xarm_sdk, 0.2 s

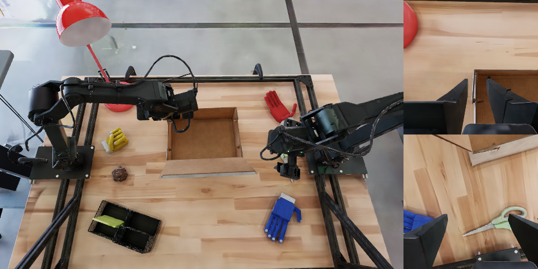R -29 -246 153, 3 20 -98, 97 -22 -1, 77. L 159 115 104, 45 3 -89, 2 -100 -2, 21. Camera -253 8 834, 40 -2 -92, -2 -100 1
right.set_servo_cartesian([-29.3, -246.4, 152.5, -179.4, -11.4, 76.9])
right.set_gripper_position(820)
left.set_servo_cartesian([159.5, 115.1, 104.2, -178.8, -26.8, 0.8])
left.set_gripper_position(226)

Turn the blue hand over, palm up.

right.set_servo_cartesian([-59.1, -243.0, 134.6, -177.8, -11.0, 90.1])
right.set_gripper_position(826)
left.set_servo_cartesian([159.4, 115.3, 104.1, -178.7, -26.8, 0.8])
left.set_gripper_position(231)
